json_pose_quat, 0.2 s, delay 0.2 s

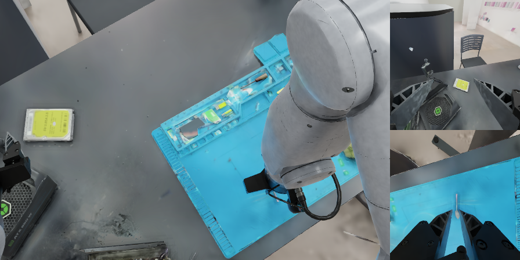R 229 -215 32, 0 -1 -100, 21 98 -1, 13. L 458 193 274, 80 -13 -58, -15 -99 2, 83. Camera 137 16 958, 27 -15 -95, -49 -87 0
{"right": {"position": [0.229, -0.215, 0.032], "rotation": [0.002, 0.106, 0.994, -0.003], "gripper": 0.013}, "left": {"position": [0.458, 0.193, 0.274], "rotation": [0.043, 0.886, -0.060, 0.457], "gripper": 0.083}}

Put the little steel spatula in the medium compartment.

{"right": {"position": [0.228, -0.213, 0.028], "rotation": [0.000, 0.100, 0.995, -0.002], "gripper": 0.012}, "left": {"gripper": 0.082}}
